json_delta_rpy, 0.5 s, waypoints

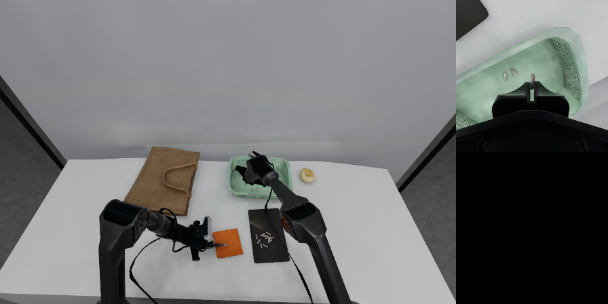R 539 -62 112, 33 12 -94, 41 87 26, 4. L 279 91 46, 9 -61 -79, 99 9 4, 12. Camera -89 -12 989, 67 4 -74, 4 -100 -2

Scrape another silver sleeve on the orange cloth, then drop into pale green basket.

{"right": {"position": {"x": 30.2, "y": -14.6, "z": -57.9}, "rotation": {"roll": -0.5, "pitch": -1.5, "yaw": 3.1}, "grip": 0.00}, "left": {"position": {"x": 2.0, "y": -0.7, "z": 0.7}, "rotation": {"roll": -0.1, "pitch": 0.0, "yaw": 0.3}, "grip": 0.00}}
